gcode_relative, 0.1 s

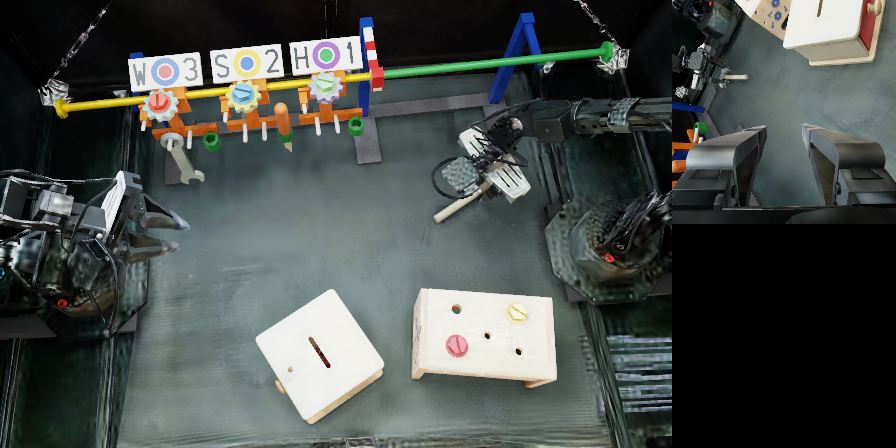R 132 -254 29, -11 18 -98, -87 -49 0, 37. L -9 247 251, -6 -78 -62, -54 55 -64, 29. Camera -309 23 1003, 37 -1 -93, -6 -100 -2

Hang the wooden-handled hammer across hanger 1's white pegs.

T1 G91 G1 X-0.2 Y0.5 Z-2.6 A0.0 B0.0 C0.0 S37.4
T2 G91 G1 X0.2 Y0.0 Z-0.4 A0.0 B0.0 C0.0 S29.3
